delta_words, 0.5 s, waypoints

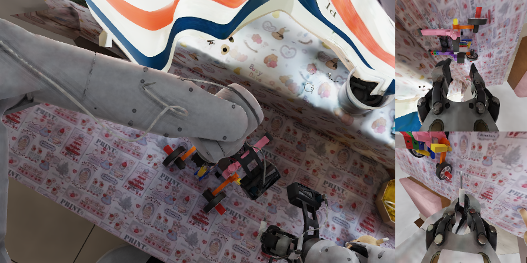R 137 928 -7, -45 85 26, 82 51 -27, 10. L 33 845 155, -1 100 0, -75 0 -66, 40. Camera 1030, 0 97 23, 100 0 0

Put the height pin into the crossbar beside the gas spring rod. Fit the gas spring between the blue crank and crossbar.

R right 0 tipaway 0 close 10 L down 40 away 1 tipnear 1 cw 1 open 1
